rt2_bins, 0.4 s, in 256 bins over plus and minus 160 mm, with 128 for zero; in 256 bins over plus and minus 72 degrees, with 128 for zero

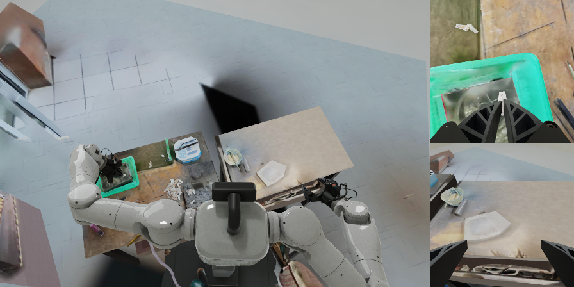R 258 -395 195, 74 35 -57, 41 -91 -3, 89. L 335 539 83, 7 -29 -96, -98 -22 0, 11. Camera -191 49 1347, 50 1 -87, 2 -100 0

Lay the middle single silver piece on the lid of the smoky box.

0 128 128 128 128 128 128 2 129 133 110 128 128 133 228
